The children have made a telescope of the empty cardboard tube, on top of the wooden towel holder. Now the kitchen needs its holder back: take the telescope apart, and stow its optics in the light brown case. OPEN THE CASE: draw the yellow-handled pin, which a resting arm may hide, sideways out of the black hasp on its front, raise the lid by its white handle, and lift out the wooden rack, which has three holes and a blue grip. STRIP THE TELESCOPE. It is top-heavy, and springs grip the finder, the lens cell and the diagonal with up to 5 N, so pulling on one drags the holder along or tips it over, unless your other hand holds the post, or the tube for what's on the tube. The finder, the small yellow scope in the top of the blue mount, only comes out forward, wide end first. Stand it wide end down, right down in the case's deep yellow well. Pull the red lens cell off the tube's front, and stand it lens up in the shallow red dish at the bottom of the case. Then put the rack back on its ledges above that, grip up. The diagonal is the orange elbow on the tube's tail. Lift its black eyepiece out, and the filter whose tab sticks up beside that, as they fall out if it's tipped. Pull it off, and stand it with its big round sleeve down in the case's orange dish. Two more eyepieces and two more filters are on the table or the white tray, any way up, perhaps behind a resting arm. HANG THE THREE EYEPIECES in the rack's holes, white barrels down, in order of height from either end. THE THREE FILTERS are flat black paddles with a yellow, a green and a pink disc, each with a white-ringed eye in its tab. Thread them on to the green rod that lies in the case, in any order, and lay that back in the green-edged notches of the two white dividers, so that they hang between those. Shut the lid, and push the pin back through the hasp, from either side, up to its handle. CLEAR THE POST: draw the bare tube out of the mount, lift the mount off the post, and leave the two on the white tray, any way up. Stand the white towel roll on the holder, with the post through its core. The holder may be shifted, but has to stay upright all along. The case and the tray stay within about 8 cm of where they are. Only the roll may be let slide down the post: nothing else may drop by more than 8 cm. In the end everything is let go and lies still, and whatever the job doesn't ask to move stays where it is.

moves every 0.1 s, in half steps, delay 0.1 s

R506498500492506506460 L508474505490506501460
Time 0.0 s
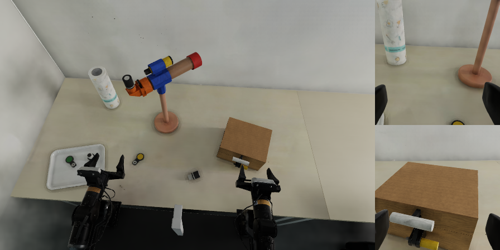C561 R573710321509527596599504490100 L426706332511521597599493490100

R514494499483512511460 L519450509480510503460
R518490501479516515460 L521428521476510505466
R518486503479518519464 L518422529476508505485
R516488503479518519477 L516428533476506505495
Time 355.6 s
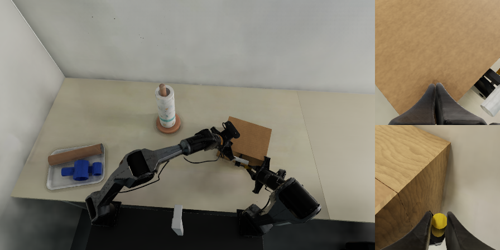C561 R576741331461569561471554421014 L551724353553580528546500411000

hold
hold
hold
hold
R492500500
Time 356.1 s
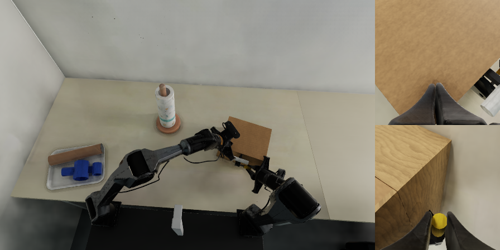C561 R575741331461569561471554421014 L551724353553580528546500411000

R484500505
R486500503
R486500503
R484500505
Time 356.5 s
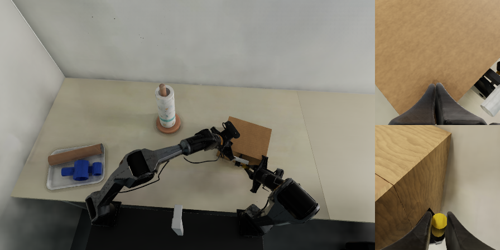C561 R574741332461569561471554421014 L551724353553580528546500411000

R484500505
R484500505
R484500505
R484500505
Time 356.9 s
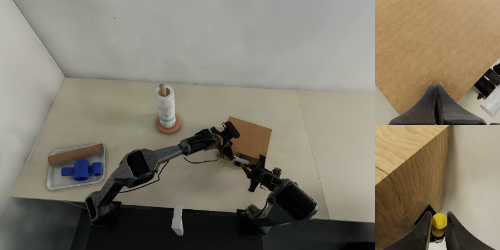C561 R571741333462569561471554421014 L551724353553580528546500411000

R490500503
R490500501
R490500501
R490500501
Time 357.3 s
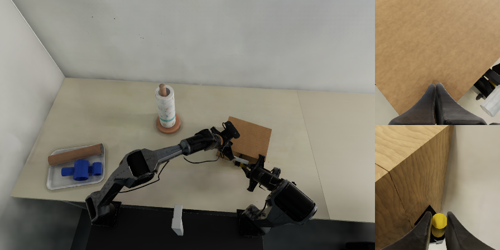C561 R571741333463570561471554421014 L551724353553580528546500411000

R490500501
R490498501
R490498501
R490498501
R490498501
R490500501
R490498501
R490498501
R490498501
R490498501500498502515 L508488503
R490498501500498502515 L514476507
R492498500500498504511 L517462509
R500500500 L519448511
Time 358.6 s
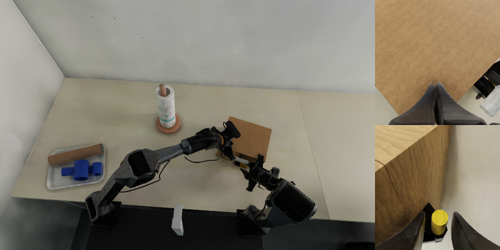C561 R570741333462570561471553421027 L551724353551582527546500411000

R509484485 L506426504504500494540
R518468469 L494400498505498492540
R527454454 L490386501507498488528
R533450448 L488372507509498483508
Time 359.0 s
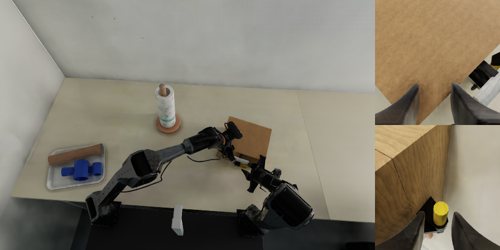C561 R571738331461568562469554422027 L550723350545586523545500411035

R529462458 L499382514511498481500
R522476473 L507402520511498481500
R519484483 L511420521511498481500
R519486487 L511426523511498481500
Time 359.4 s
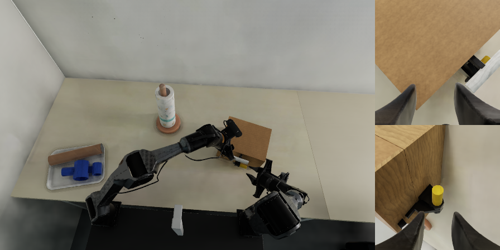C561 R573732325460568561469553421027 L548717349545587523545500411039

R519488487498500494500 L511426523511498481500
R519488489498500494500 L511426523511496481500
R518492493 L511434519509498483500
R516496495 L509454515507498488500
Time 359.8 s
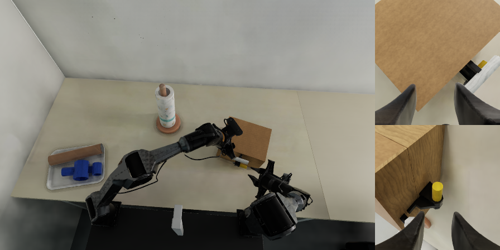C561 R574730323459568561470553421027 L549712350548585524545500411039

R514500497 L505478512505498492500
R514500499 L502494506
R514500499
R514500499 L498506500
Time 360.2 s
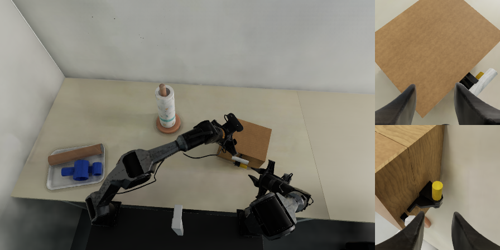C561 R575729323459568561470553421027 L550707351552581527546500411039

R512500499 L498508500
R508500500 L498506500
R506502500
hold
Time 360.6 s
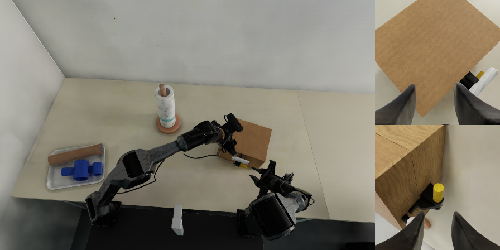C561 R576729323460569561471553421027 L550708351552581527546500411039

hold
hold
hold
hold
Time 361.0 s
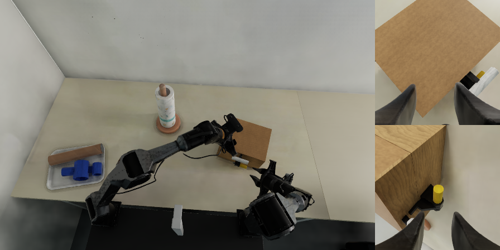C561 R576729322461569561471553421027 L550708351551581527546500411039

hold
hold
hold
hold
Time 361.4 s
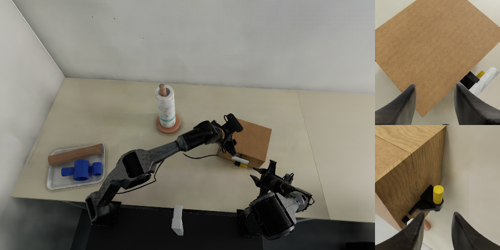C561 R576729322461569561471553421027 L550708351551581527546500411039

hold
hold
hold
hold
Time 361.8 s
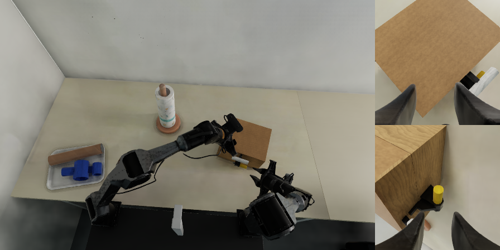C561 R576729322461569561471553421027 L550708351551581527546500411039

hold
hold
hold
hold
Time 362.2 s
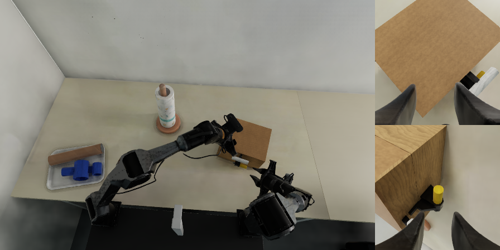C561 R576729322461569561471553421027 L550708351551581527546500411039

done
